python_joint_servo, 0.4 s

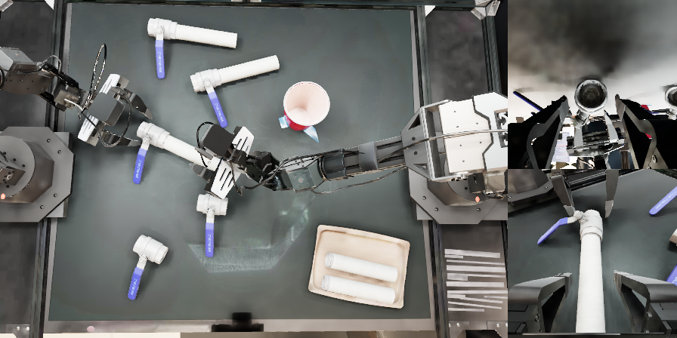R joints 4 29 19 63 -24 -40, 44 96 35, 29 76 -58, 90 -42 -10, 51. L joints 58 -3 67 102 -46 -27, 100 223 33, -26 -71 -66, 91 -40 7, 54. Camera -116 6 863, 15 -3 -99, 0 -100 4
right.servo_j([0.066, 0.514, 0.336, 1.100, -0.416, -0.706])
right.gripper.move(0.051)
left.servo_j([1.007, -0.045, 1.164, 1.774, -0.809, -0.477])
left.gripper.move(0.054)

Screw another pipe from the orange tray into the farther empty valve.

right.servo_j([0.114, 0.292, 0.384, 1.518, -0.397, -1.125])
left.servo_j([1.159, -0.397, 1.079, 2.166, -1.063, -0.921])
left.gripper.move(0.055)
